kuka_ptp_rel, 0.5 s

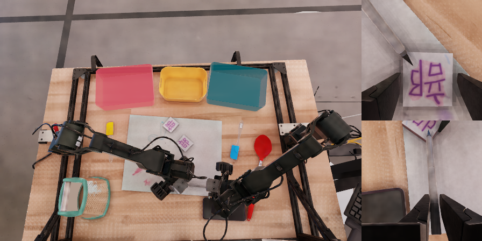R joints 35 105 62 -28 19 42, -175 -111 63, 9 46 -88, 98 -18 0, 8. L joints -14 125 83 -30 12 30, -154 16 23, -28 -26 -92, -68 73 0, 55. Camera -220 -9 972, 33 1 -94, -3 -100 -2

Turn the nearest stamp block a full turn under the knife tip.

R: GRIP(0.0)
L: PTP_REL {A1 -4.99, A2 -3.65, A3 -3.65, A4 3.33, A5 -13.27, A6 -36.22}
L: GRIP(69.7)
